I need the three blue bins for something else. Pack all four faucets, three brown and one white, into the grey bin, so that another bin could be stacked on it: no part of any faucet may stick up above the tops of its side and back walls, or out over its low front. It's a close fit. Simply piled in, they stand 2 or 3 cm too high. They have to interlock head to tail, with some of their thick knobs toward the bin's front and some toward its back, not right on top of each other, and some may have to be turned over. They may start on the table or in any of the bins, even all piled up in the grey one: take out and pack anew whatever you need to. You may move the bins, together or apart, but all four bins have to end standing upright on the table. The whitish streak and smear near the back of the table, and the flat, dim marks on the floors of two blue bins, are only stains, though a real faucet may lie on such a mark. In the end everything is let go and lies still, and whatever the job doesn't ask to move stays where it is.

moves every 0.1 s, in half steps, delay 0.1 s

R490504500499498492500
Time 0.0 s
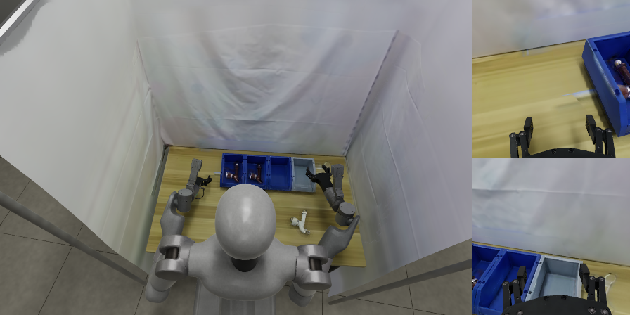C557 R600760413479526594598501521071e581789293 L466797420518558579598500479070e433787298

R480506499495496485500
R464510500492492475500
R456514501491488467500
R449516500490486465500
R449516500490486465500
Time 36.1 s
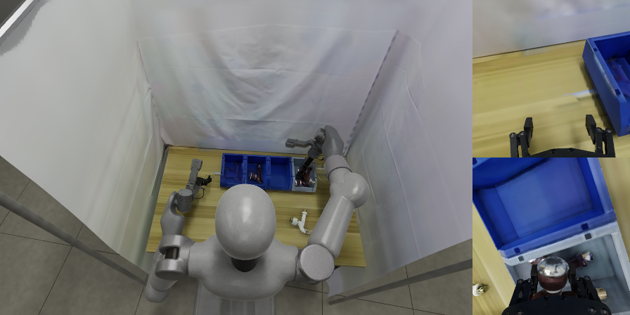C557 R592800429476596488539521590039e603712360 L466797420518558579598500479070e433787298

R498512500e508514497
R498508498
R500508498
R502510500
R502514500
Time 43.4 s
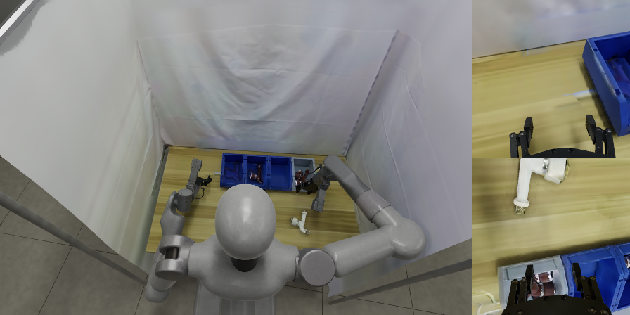C557 R590790395479597508402479503052e635707321 L466797420518558579598500479070e433787298

R487500472509462503500
R489500469508464501500
R489498471506464501500
R491498469504462501500
R496492474506462501500
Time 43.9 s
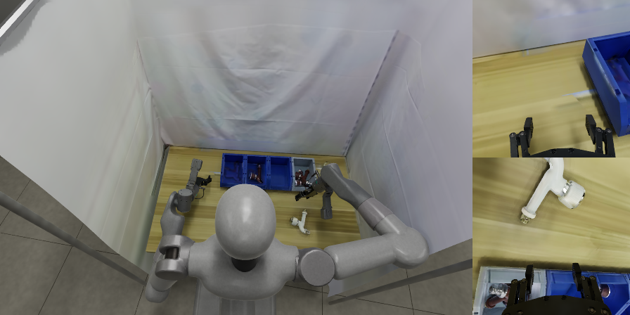C557 R588792388476597507408480468052e637709315 L466797420518558579598500479070e433787298

R491494471505462503500
R491498467503462504500
R491498467501462504500
R489498467499462506500
R491498469499462506500
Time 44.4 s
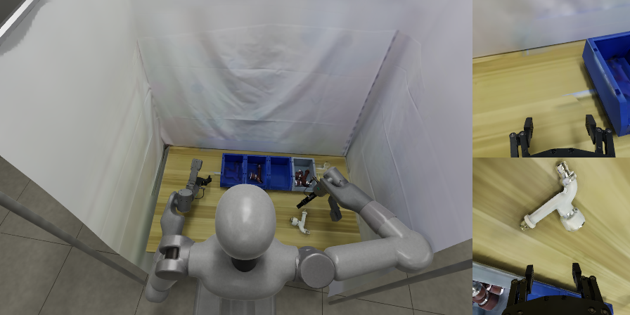C557 R588792381474596500425480437052e637707312 L466797420518558579598500479070e433787298

R491500469497464509500
R491500469497464509500e503512495
R494500473497466509500e504516497
R490500475496472511500
R495498481497478507500
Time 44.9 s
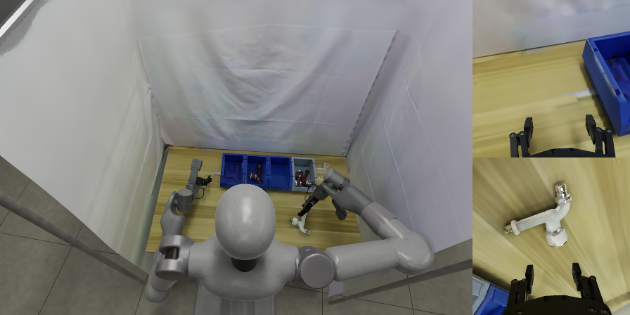C557 R586793373469594488452474417052e637707311 L466797420518558579598500479070e433787298

R498498488498488502500
R497498492499492504500
R496498490499488506500
R496498488499486504500
R496498488499488504500
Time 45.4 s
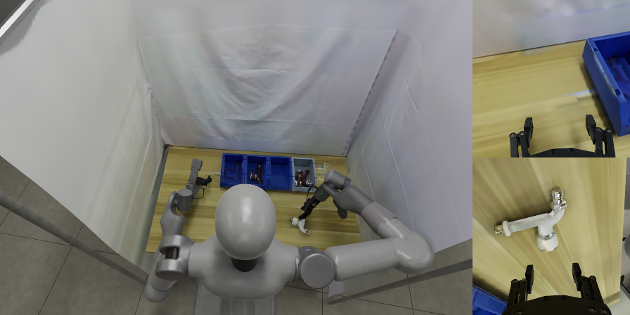C557 R586793370467593483464471412052e637707312 L466797420518558579598500479070e433787298

R496498490499488504500
R496498490499490504500
R497498494498494502500
hold
hold
